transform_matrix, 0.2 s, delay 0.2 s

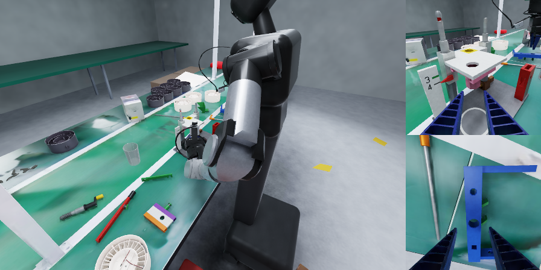R 247 -385 89, 0 1 -100, 36 -93 0, 51. L 256 133 130, 61 -79 -4, -79 -61 -1, 32. Camera -163 769 644, 41 -72 -56, -87 -50 0
right matrix: 0.934 0.357 0.003 0.247 0.357 -0.934 0.006 -0.385 0.005 -0.004 -1.000 0.089; gripper: 0.051
left matrix: 0.015 -0.790 0.613 0.256 -0.040 -0.613 -0.789 0.133 0.999 -0.012 -0.041 0.130; gripper: 0.032

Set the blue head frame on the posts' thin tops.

right matrix: 0.934 0.356 0.002 0.247 0.356 -0.934 0.004 -0.388 0.004 -0.003 -1.000 0.081
left matrix: 0.016 -0.789 0.614 0.256 -0.040 -0.614 -0.788 0.133 0.999 -0.012 -0.041 0.130; gripper: 0.031
